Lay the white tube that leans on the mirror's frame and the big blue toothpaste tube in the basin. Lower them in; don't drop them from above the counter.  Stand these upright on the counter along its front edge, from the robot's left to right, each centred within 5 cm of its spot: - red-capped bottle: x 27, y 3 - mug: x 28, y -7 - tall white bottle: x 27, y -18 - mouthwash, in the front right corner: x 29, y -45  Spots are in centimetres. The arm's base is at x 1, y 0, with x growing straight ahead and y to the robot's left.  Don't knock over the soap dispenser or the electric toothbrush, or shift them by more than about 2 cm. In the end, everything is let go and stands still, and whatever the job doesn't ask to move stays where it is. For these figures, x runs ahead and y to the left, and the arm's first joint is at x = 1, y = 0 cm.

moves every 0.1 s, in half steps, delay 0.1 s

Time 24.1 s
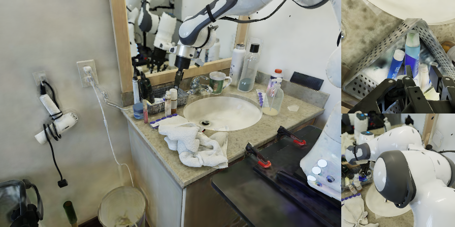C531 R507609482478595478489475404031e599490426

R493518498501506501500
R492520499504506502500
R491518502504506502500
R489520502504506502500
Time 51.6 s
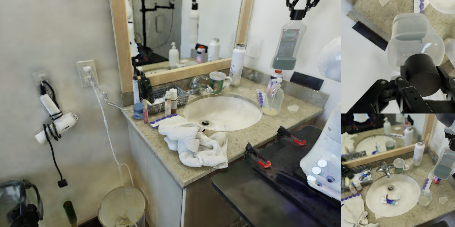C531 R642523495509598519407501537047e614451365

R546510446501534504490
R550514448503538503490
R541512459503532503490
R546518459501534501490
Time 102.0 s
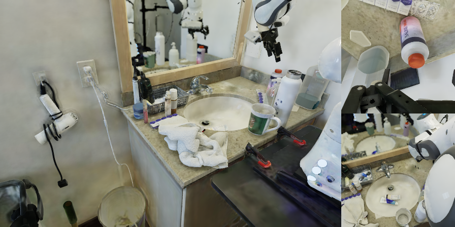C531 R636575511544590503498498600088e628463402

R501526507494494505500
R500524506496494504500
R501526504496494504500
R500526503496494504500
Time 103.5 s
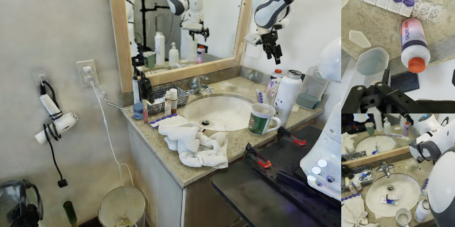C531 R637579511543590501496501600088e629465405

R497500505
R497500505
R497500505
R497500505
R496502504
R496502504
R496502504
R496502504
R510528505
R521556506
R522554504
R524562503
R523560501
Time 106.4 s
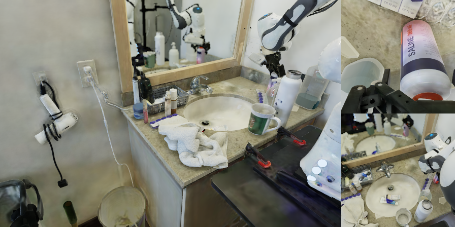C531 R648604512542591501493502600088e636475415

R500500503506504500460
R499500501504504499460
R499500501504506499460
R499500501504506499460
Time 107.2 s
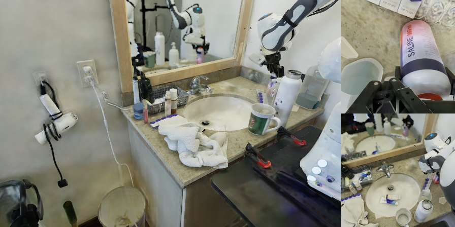C531 R648604512542591501493502600060e636475415

R499502501504506499490
hold
hold
hold
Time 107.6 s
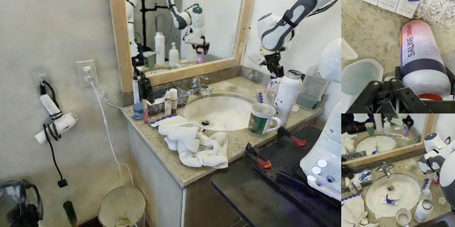C531 R648603513543590502495500600060e635475415

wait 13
R500476497
R499450496
R492426491
R485400486
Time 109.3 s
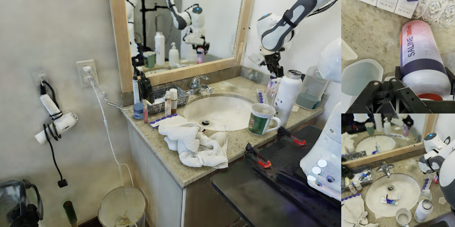C531 R648603513543590502496500600060e635474414

R461382474499496501490
R442372455497492500490
R427386436493490498490
R423402422492488497490
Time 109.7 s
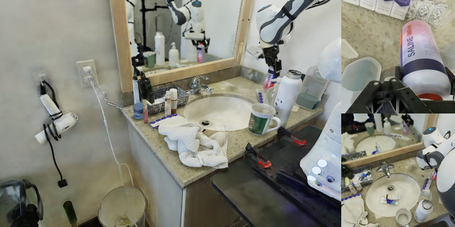C531 R640592513540591505495497600060e632469410

R424418417492488497490
R449434430493492495490
R453440429493492495490
R449442427493494495490
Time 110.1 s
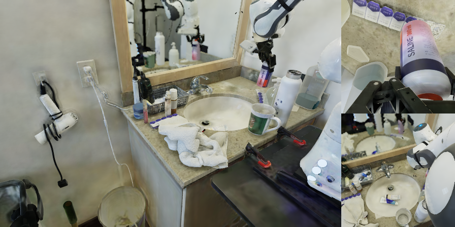C531 R629587507540592507490497599060e627464403

R438442424493494495490
R453444435495496494490
R450444432496496493490
R449446427496496493490
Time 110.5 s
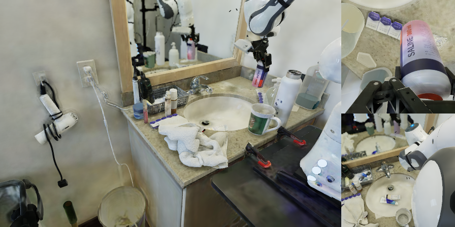C531 R619584501539592507486498599060e623461398

R440446420496496493490
R456450432496498493490
R456450426496498493490
R456454424496498493490
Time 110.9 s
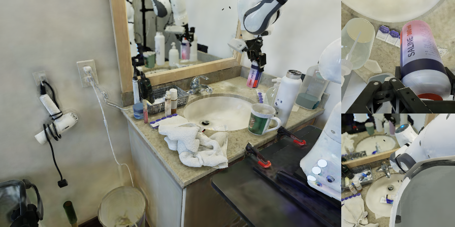C531 R609582494539592508483498599060e620458394

R448454418498498494490
R463458428499500493490
R462458424498498491490
R461460420498498491490
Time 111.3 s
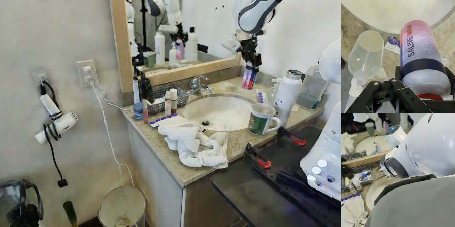C531 R600581487538592509481499598060e616456389

R454462412498496491490
R469464426499498493490
R469464423501498492490
R468466419501498492490
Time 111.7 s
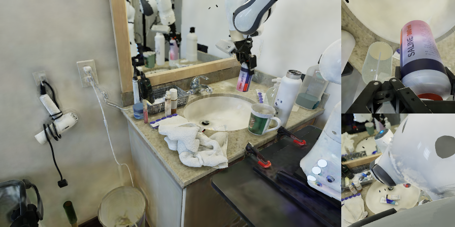C531 R592581478538592509478499598060e613454383

R460468413501498492490
R472468426501498492490
R473470425501498492490
R474472419501498492490
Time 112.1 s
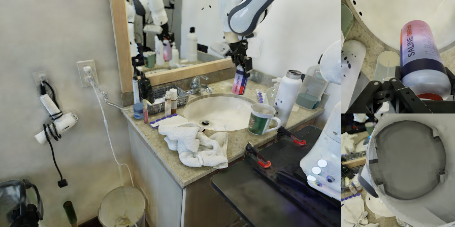C531 R584581469538592510475499597060e610453377

R467474412499496493490
R479472428502498493490
R479472425502498493490
R478474421502498493490
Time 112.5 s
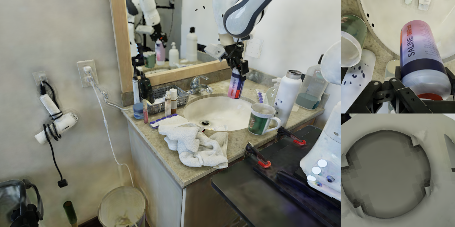C531 R577581460538592511473500596060e608452371

R473478412502496493490
R483478427503496492490
R486480424503496492490e494496420
R489482419503496492490e497498418
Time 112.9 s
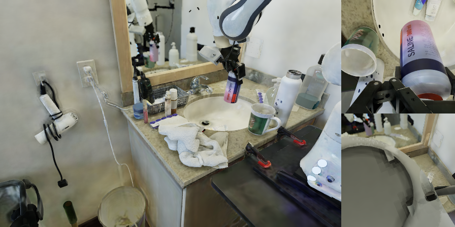C531 R570581450537592512470500595060e606452365

R486484408502496493490
R496480429502498493490
R503480425503498495490
R508482418503498495490
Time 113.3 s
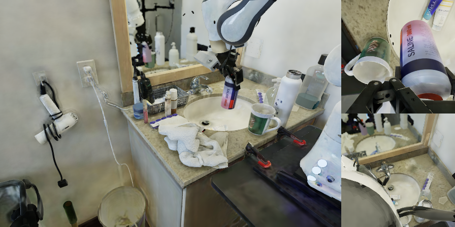C531 R565583439537592513467500595060e606451358

R507486406503498495490
R512484426505498493490
R526486426505496493490
R542490423505496493490
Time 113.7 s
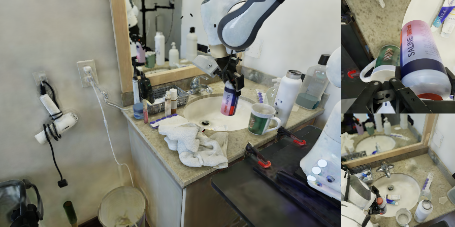C531 R563584428537592513466501594060e607452350

R549496414503494495490
R564506419503492495490
R575514428504490496490
R574512451506490498490
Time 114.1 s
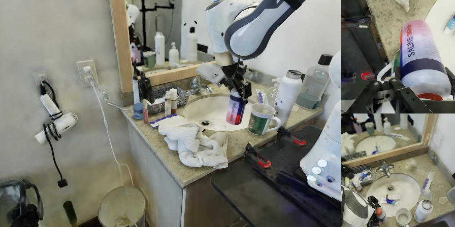C531 R568587415539591513464502593060e610453341

R560528471504492499490
R545538487504494499490
R530534495
R521536497
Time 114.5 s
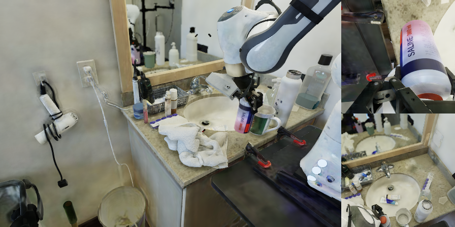C531 R574593410538591516461500592060e612454337

R515536502
R512532505
R514528507
R512526508
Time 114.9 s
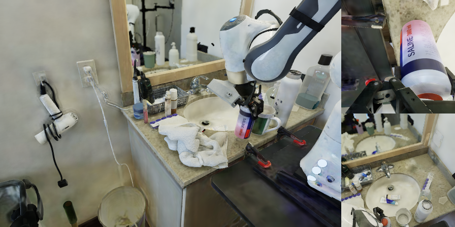C531 R574598410537591516461499592060e610453340

R512522508
R511520506
R511516506
R511514506
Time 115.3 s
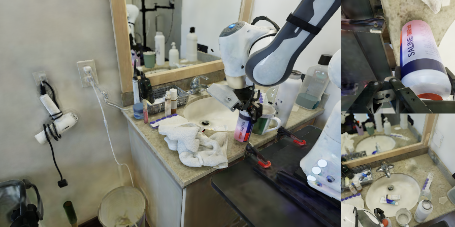C531 R575602410537592516461500592060e607453345

R511514506
R511512509
R511508509502500496528
R511504509500500494528
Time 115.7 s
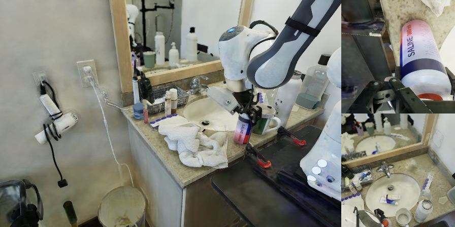C531 R575603410537591517461499592060e605452347

R510504505499500496528
R511502504499500496522
R510500505499500496513
R510500505502500496505
